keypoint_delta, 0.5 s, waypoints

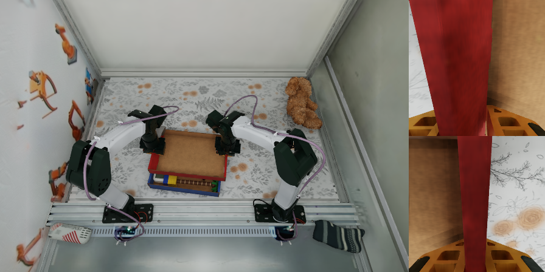R 98 870 414, 3 100 0, 99 -3 -11, 8. L -202 869 419, 2 100 -2, 99 -2 -12, 26. Camera 946, 0 87 50, 100 0 0

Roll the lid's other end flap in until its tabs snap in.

R500500500508500499492500501 L499507507486502499495499497
